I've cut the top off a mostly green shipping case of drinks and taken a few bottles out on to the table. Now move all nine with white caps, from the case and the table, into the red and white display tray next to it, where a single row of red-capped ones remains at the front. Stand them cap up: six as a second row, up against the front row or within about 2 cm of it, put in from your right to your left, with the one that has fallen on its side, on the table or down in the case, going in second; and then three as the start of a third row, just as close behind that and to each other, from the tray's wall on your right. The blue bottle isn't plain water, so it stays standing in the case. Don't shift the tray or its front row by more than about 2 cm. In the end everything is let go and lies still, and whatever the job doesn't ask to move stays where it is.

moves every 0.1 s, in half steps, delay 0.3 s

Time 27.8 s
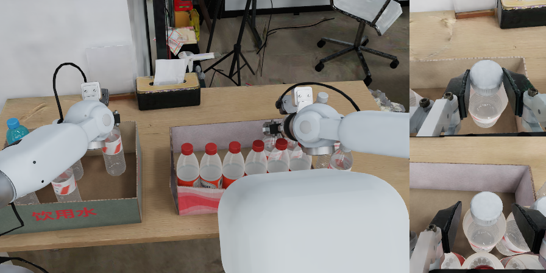C542 R552694470486564575599504515052e623609362 L433694485491562578599499512031e400627345

R506498478 L498428504
R514500475498502500500 L500432502504502500490
R527498466498504500500 L501426494502504500490
R534494463498504500500 L502402496506504499490
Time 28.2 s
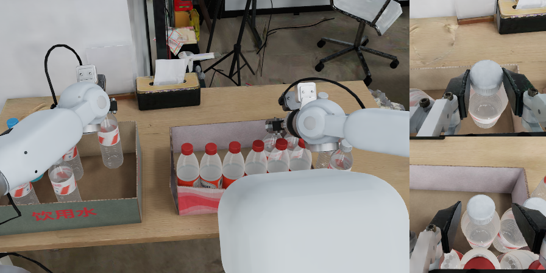C542 R553690468487564576599504514052e626609359 L433681483492562578599499512031e400622342

R523502470 L500420502506504499490
R525508470496502498500 L510428499506506499490
R533510467496504498500 L519426492504508500490
R542508464496504498500 L529410491504508498490e512456483
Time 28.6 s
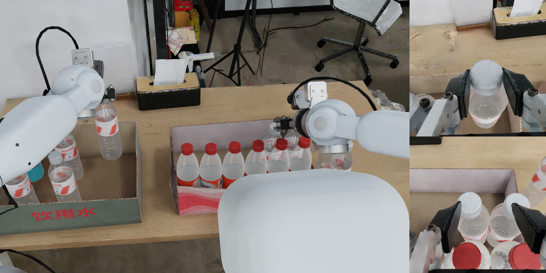C542 R557685464488562577599504512052e630609355 L434670481494563578600499508031e400618340

R525512472e526518482 L520432498506504499490e513456485
R535512469498504498500e532526477 L530448499506506503490
R550514461498506500500 L547456492502508502490
R536518465 L541462496502506498490
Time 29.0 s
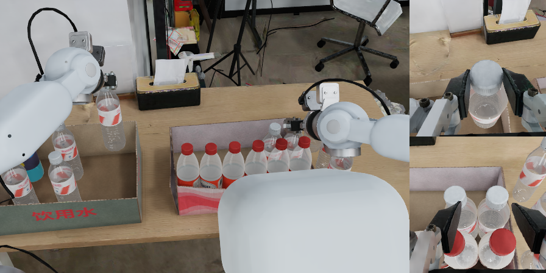C542 R564683460491562578600504509052e635610349 L439659479499563578600498503031e401614338

R537518467496504500500 L546464498506506499490
R552520463498504498500 L555472497504506500490e522464498
R566526458498506498500 L575478495502510500490e530458503
R562530458498506500500 L575478495504510502490
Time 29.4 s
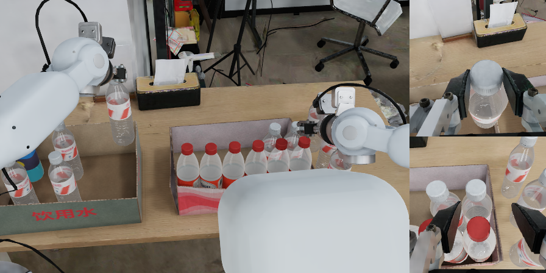C542 R572682455493560580600504505052e643616342 L446654478502562578600499499031e404608338

R552530463496504500500e538556455 L569488497504508500490
R543530466496504500500e532556463 L571496497504508500490
R533528471 L574498499504510500490
R525530470496502500500 L574502499502510500490e527482515
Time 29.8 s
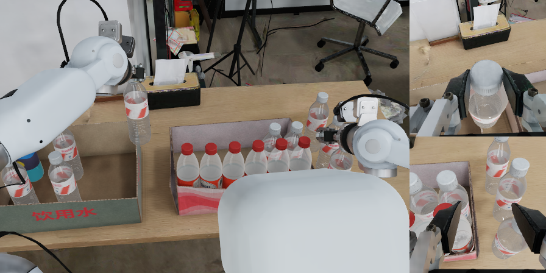C542 R584683450497559581600503501052e649622334 L459653476507562578600499493031e408604339

R520524476 L572502499502510498490e529480515
R514522477 L570502499504510500490
R512520481 L568502499504508500490
R510520483 L570506499502508500490
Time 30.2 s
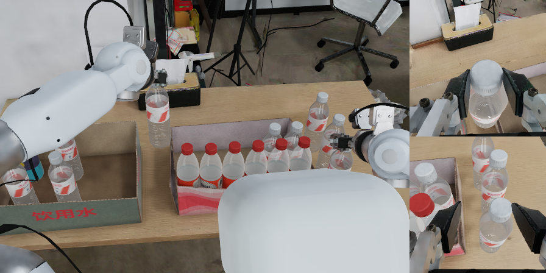C542 R592685446500558582600503498052e655631327 L476656475513562577599499485031e413602342

R508520483 L574506499502510500490
R506520482 L572506501502510500490
R504518482 L572510499502510498490
R506518482 L572510499504510498490
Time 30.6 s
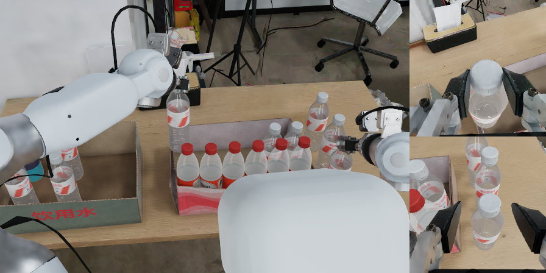C542 R595685445500558582600503498052e656634324 L487659474516562577598499480031e417601346

R501518486 L570512499502510498490
R495518487 L570514499502510500490
R493518489 L568516503504508498490
R493518489 L568516503504508498490
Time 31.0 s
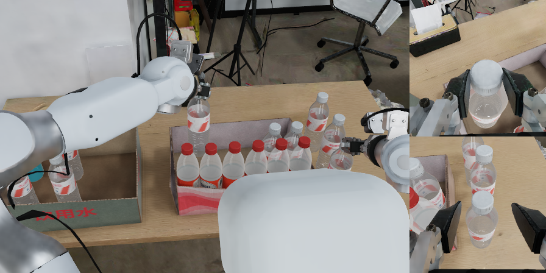C542 R597685444500558582600503498052e657637321 L501664473522562575596499473031e423601351

R493520489 L566520500502506500490
R493520489 L568520501
R493520489 L564520502
R493520489 L560524502
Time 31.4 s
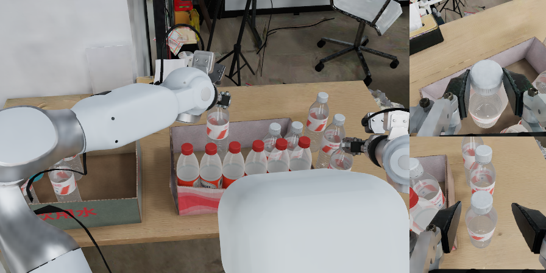C542 R597685444500558582600503498052e657637321 L514670472526562574595499468031e428602356

R493520489 L550522503e521528528
R495514491 L542518504e513532527
R496508496 L524504504
R498506498 L518502506
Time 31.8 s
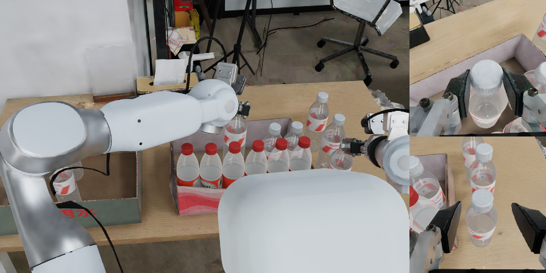C542 R597686443500558581600503498052e657637321 L527678471526562574594500467031e436605362

R498504498 L517502508
R498504498 L516500506
R498504498 L512498505e497518508
R500504498 L509496509e495522510
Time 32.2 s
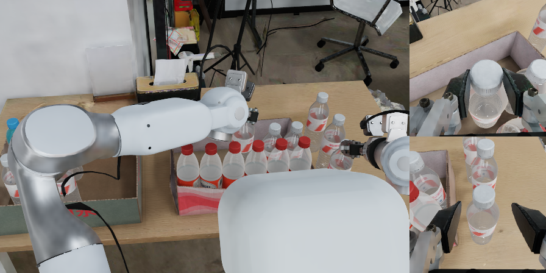C542 R596686442499559581600503499052e657637321 L531681471526562574594499467031e438609365

R500504498 L507496507
Re498490500 L503496506
Re498490500 L503494508
L505496509
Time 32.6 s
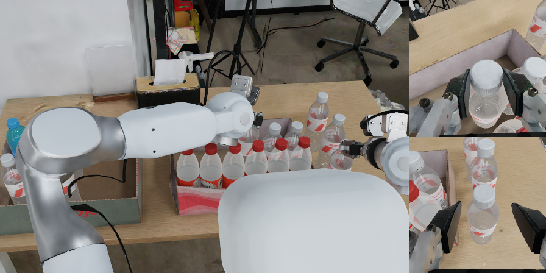C542 R596686442499559581600503499052e657637321 L533684470527562573594499467031e439612367

R498496502 L505498507
L501498508e491520507
L499500508e489524507
L501496506
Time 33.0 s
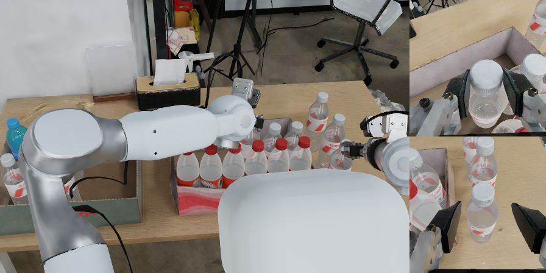C542 R596687442499559580600503499052e657636321 L535686470527562573594499467031e439614368

L499488506
L499484508
L499484508
L499484508
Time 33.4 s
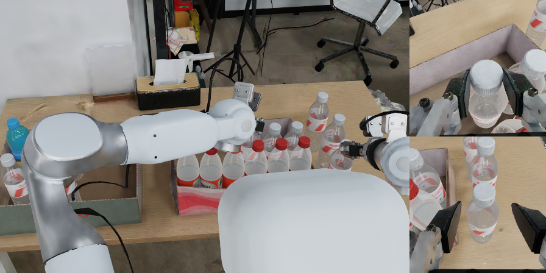C542 R596687442499559580600503499052e657636321 L535688470527563573594499467031e439616369

L499484508
L499484508
L497488506
L498492504
L498494504
L500494502
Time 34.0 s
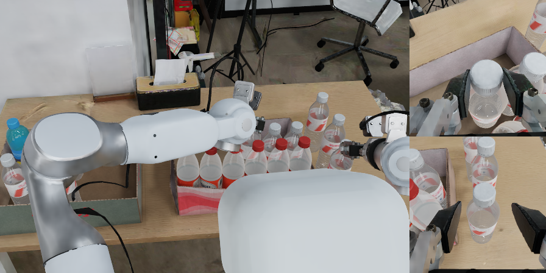C542 R596687442499559580600503499052e657636321 L535687471527562574594499467031e439617369

L500494502
L500494502
L500494502
L500494502
L500496502
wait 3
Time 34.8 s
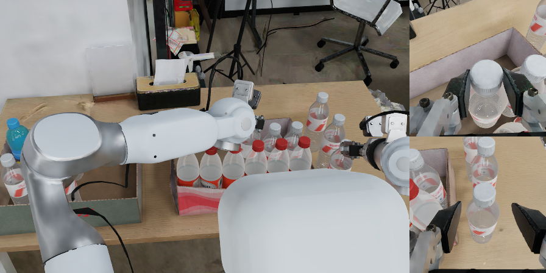C542 R596687442499559580600503499052e657636321 L535687471527562574594499467031e438616369

hold
R501512512 L505510494
R499524526 L509522491
R503540536 L511534487
R504548543 L511538487e497528510
R506546539 L507532491e493530509
R505538531 L505526490
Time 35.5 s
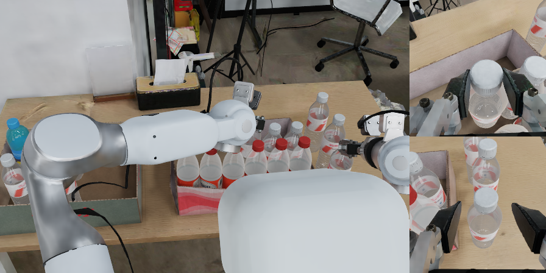C542 R596689446499559581600504499052e656633324 L535688471527561575595499467031e438617369

R502524516498500500460 L503518494500502500523
R501514506498500500460 L500510496500502500523
R502506502500502500460 L500510496498500500519
R502504500500500500469 L499516492496500502506
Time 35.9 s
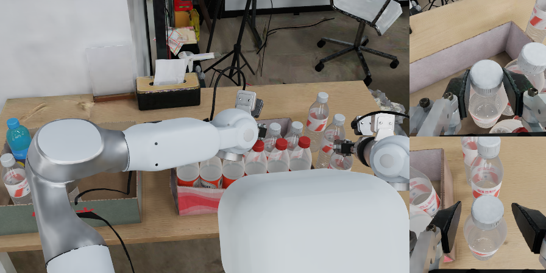C542 R596696454499559581600504499042e653629330 L536692470527560575594499467033e438621371

R500504498498500498469 L492498483
R502504498498500500469 L484478474
R500480500e502506496 L465466466498496500500e458494480
R500456500 L447470463498492500500e448498475
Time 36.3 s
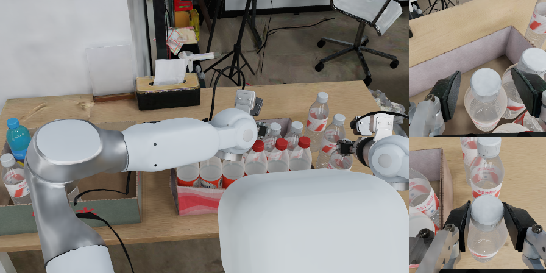C542 R596696454499559581600504499032e653629331 L536690470527560575594499467052e436621370

R497432508 L449488465496492502500
R496410520 L457498472496494502500
R494402524504500498490 L460502474496494502500
R496430518 L472508481
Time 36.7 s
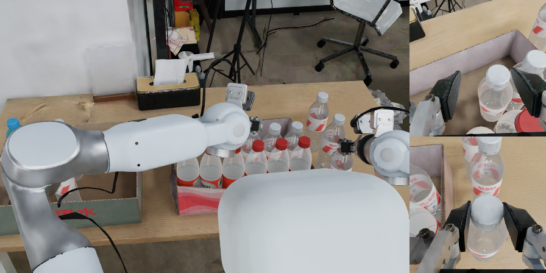C542 R596694453499562578600504499032e653629331 L529682466524559577596499471052e430619366

R496430518e493488507 L473510483496498502500e479510492
R494426516 L466512481496496502500e471514489
R488410523504498500490 L456512478496494502500
R492428519 L472516481
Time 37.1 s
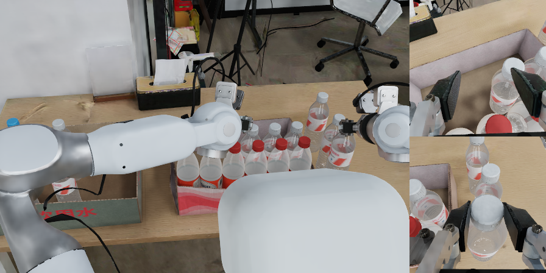C542 R595681455499563578600503499032e651624332 L521679463521559578597499475052e424618362

R494428520 L471516483496496502500
R490424519502498500490 L464516480496494502500
R488408525504496500490 L456516480496494502500
R492426521 L468518483
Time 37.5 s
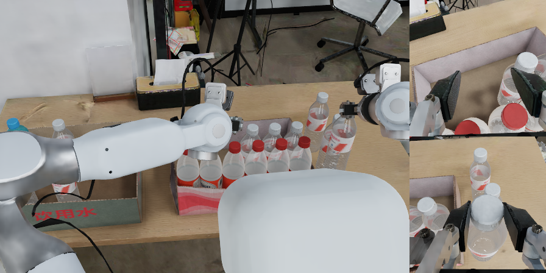C542 R593669458498563578600504500032e649620333 L514678461518559579598499479052e419619360

R488430521504498500490 L467520485496496502500e477516490
R484428523502496498490 L462520482496494502500e475520488
R479408528506496499490 L458522482496494502500
R486428521e476460502 L471522483
